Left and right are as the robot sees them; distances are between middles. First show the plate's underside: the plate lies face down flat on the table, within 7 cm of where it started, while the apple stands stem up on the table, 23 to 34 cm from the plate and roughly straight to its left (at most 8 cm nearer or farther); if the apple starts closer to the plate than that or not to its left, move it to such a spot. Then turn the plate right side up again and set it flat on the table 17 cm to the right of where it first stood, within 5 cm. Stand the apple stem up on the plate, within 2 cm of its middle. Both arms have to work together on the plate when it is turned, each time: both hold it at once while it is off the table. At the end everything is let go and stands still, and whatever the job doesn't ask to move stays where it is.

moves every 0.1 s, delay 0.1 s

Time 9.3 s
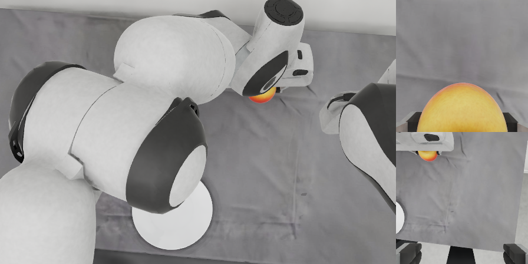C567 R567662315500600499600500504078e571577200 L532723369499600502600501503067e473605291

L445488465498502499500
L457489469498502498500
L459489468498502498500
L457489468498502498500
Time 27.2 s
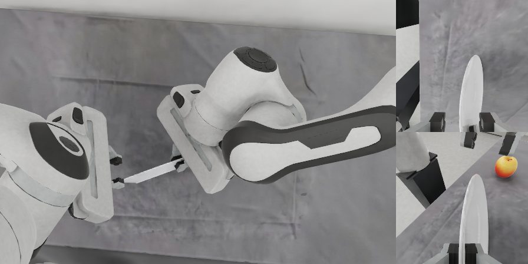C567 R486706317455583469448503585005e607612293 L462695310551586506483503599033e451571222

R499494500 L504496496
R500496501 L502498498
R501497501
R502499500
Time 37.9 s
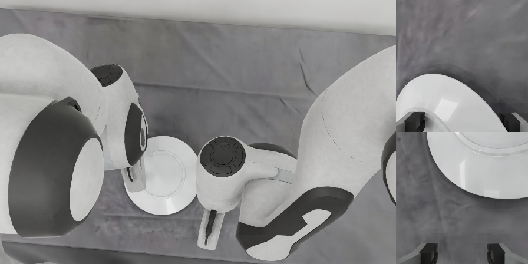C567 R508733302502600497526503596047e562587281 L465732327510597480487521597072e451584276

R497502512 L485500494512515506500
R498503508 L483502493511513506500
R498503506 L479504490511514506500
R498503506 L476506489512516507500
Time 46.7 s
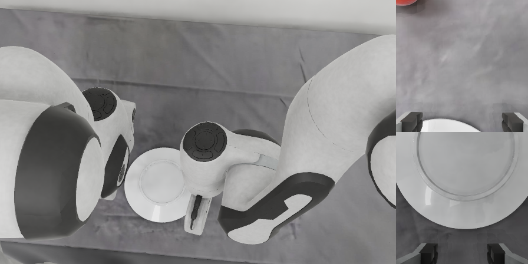C567 R502733310503600498526501596047e559590285 L454732328497600501516499599077e451584275

R498511499 L501513504
R496513499 L501516504
R494513499 L500516505
R493512500499502502500 L500515506
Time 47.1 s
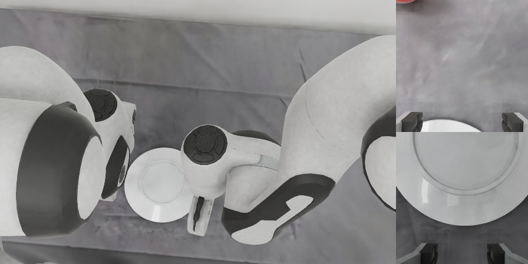C567 R503735310504600499525499597047e559590285 L454733327497600500516500599077e451584275

R493512501499502502500 L500515508
R492511502499502503500 L501514509
R492510502499502503500 L501514509
R492509502499502503500 L501514509
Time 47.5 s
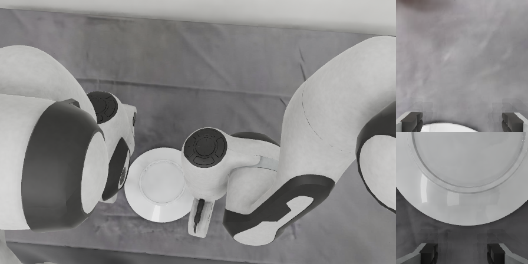C567 R503736309505600500525499597047e558591285 L454734327497600500516501599077e452585277

R492509502499503502500 L500514509
R492508502499503502500 L500514509
R491508502499502502500 L500514509
R493507502499502502500 L500515509
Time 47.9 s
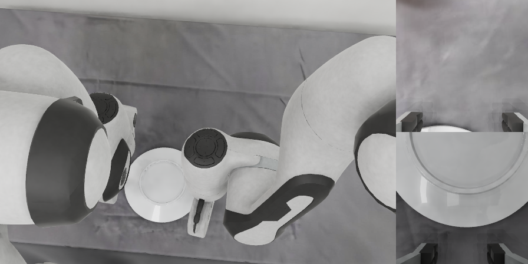C567 R503736309504600500526499597047e558591286 L454736327497600500516501599077e452586278

R495506501 L501515509
R498504501 L501515509
L500516509
L500517509
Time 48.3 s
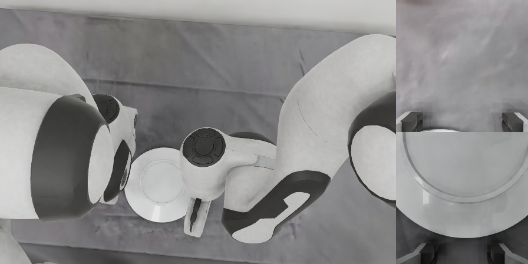C567 R501739310503600498527501596047e557593288 L454737327497600500516501599077e452587279

R500498500 L500518508
R500497500 L500518508
R501497499 L500519508
R501497499 L500521508
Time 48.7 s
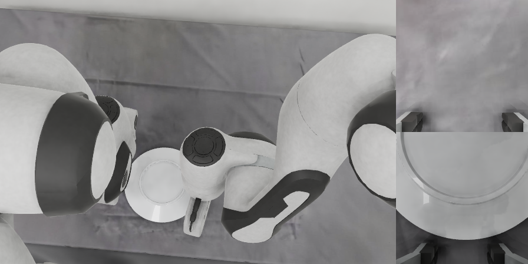C567 R501739310502600498527501596047e557594288 L454738327497600500516500599077e452588280

R501497499 L500524508
R500500500 L500500500500500500500
hold
hold
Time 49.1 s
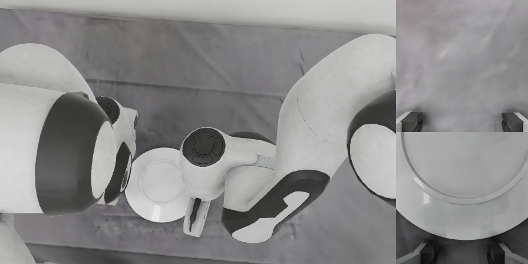C567 R501739310502600498527501596047e557594288 L454738327497600501516500599077e452588280

hold
hold
L500497500
L500494500
L500494500
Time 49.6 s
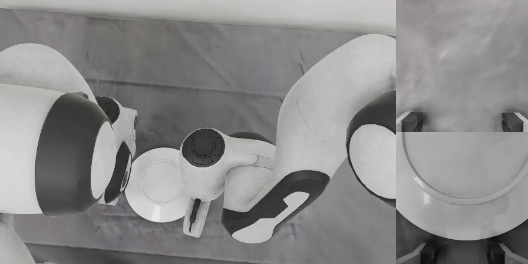C567 R501739310502600499527501596047e557594288 L454738327497600500516500599077e452588280

L500495503
L501497506501501500500
L501499508
L501500510
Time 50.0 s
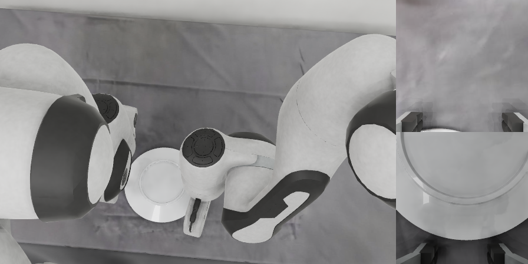C567 R501739310503600499527501596047e557594288 L454736327497600501516500599077e452587279

L501500512501501500500
L501500514
L501501515501501501500
L501503511
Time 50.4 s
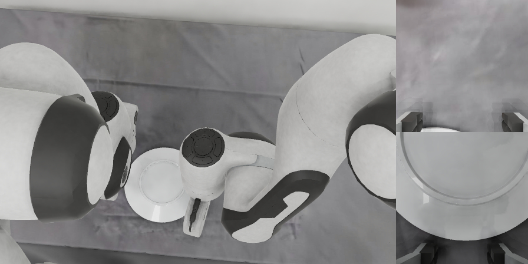C567 R501739310503600499527501596047e557594288 L454736329497600502517499599077e452587279

L500506507
L500509503
L499511501
L499512501
L499513502
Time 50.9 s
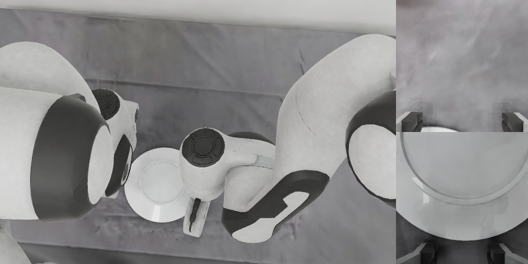C567 R501739310503600499527501596047e557594288 L454736330497600502517499599077e452587279

L499513503
L499513504
L500513505
L500513506
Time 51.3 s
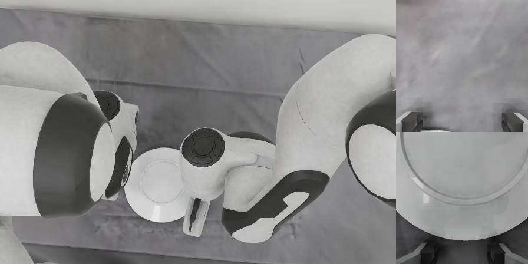C567 R501739310503600499527500596047e557594288 L454737329497600500517500599077e452587280

L500514507
L500514508
L500515508
L500516509
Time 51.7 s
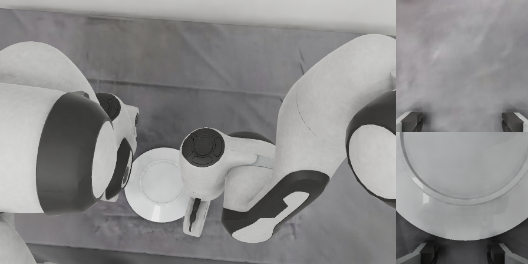C567 R501739310502600499527500596047e557594288 L454738328497600500517500599077e452588281

L500517509
L500520508
L500522508
L500525508
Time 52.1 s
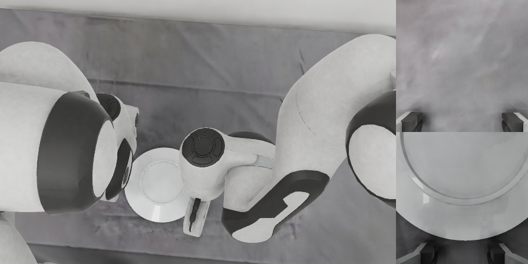C567 R501739310502600499527500596047e557594288 L454738328497600501517500599077e452588281

L500500500500500500500
hold
hold
hold
L503503502
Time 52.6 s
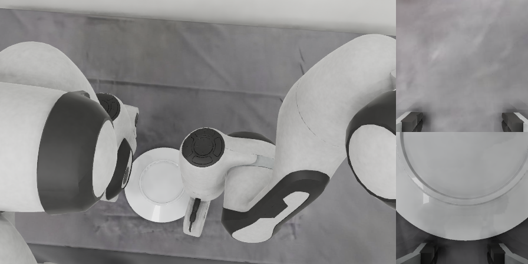C567 R501739310502600499527500596047e557594288 L454738328497600501517500599077e453588281

R501500500 L505506505502500500500
L507506505
R501501500 L508506505
R501502500 L508506505
R501502500 L508506505
R500503500 L507506505
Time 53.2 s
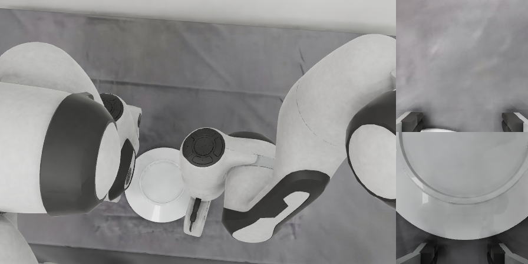C567 R501739310503600499527500596047e557594288 L455738328497600501518500598077e453588281

R500504499 L507506505
R500504499 L507506505
R500504499 L508506505
R500505499 L508506505
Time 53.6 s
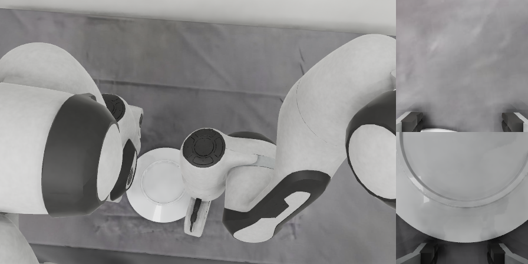C567 R501739310503600499527500596047e557594288 L456738328497600501518500598077e454588281

R500505499 L508506505
R499505499 L508506505
R499505500 L508506505
R498505500 L509506505
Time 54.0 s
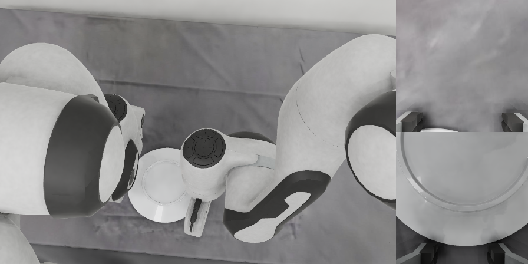C567 R501739310503600499527500596047e557594288 L457738328497600501519500598077e454588281

R498505500 L510506505
R497505500 L511506505
R495505500 L512507505
R494505500 L513507505
R493505500 L514507505
R491505500 L515508505
R490505500 L516508505
R488504500 L518509505
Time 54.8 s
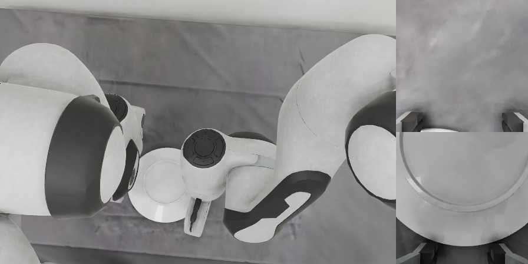C567 R501739310503600500528500596048e557594288 L457738328497600501518500598077e454588281

R486504500 L519509505501499500500
R485504500 L521510505
R483504500 L523511505500499501500
R481504501 L525512504
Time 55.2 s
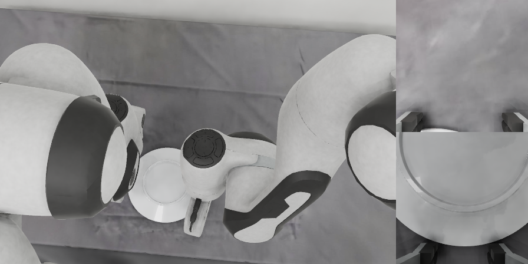C567 R502739310503600500528500596048e557594288 L457738328497600501518500598077e455588280

R479504501 L527513504499499501500
R479504501 L529513504
R478504501 L530513504
R478504501 L531511504
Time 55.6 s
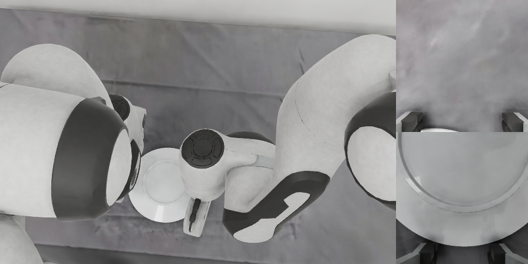C567 R502739310504600500528499596048e557594288 L457738328496600501519500598077e456588280

R478504501498498502500 L532509504
R478504501498498502500 L533506504499498499500
R478504501498498502500 L533503504499499498500
R478504501498498502500 L533501504499499495500
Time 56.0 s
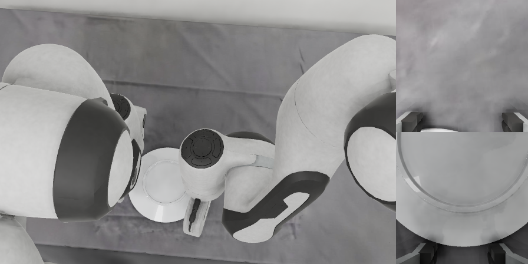C567 R502739310504600500529499596048e556594288 L457738328496600500518501598077e456588280

R478504501498498502500 L533498504499499493500
R478504501498498502500 L533496504499499488500
R478504500498497502500 L533494504499500486500
R477504500498497502500 L533491504499499482500
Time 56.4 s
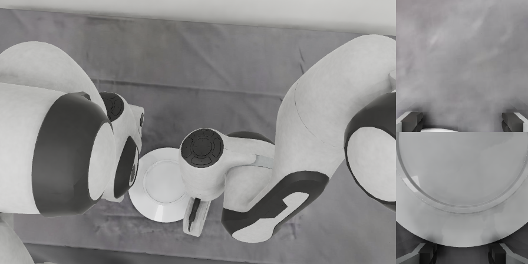C567 R502739310504600499530499596049e556593288 L458738328502600499518501598077e450588281

R477504500498497502500 L533489504499499480500
R477504500498497502500 L534488503499499478500
R477504500498497502500 L534489502498500477500
R478504500498497502500 L534493500498501476500
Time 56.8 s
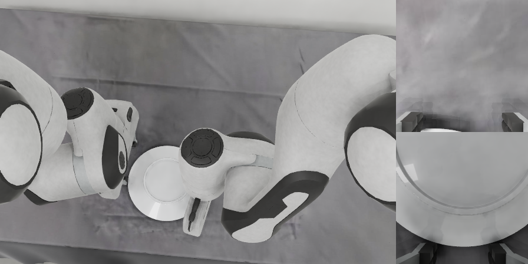C567 R502739310504600499530499595049e556593288 L458735329519598499518498598077e434588279

R478504500499497502500 L534497499497502475500
R479504500498497502500 L535502500496505475500
R479504500498497502500 L535505501495508475500
R480504500499497502500 L536506504494512479500
